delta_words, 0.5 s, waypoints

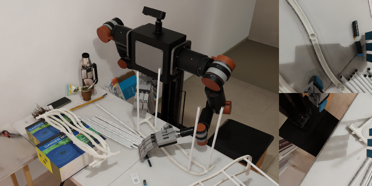R 72 1279 1778, 9 97 22, 71 -22 67, 142, tips -102 -34 149, -166 -203 125, -134 -219 125, -105 -236 124. L 128 1346 1360, 13 99 2, -78 11 -62, 142, tips -104 37 147, -156 203 128, -125 219 127, -94 234 127. Camera 1380, 0 56 83, 100 0 0

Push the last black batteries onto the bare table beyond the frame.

R right 0 tipaway 0t500500500i500500500m500499500r500500500 L right 10 down 1 away 5 cw 1t500500500i500500500r500499500
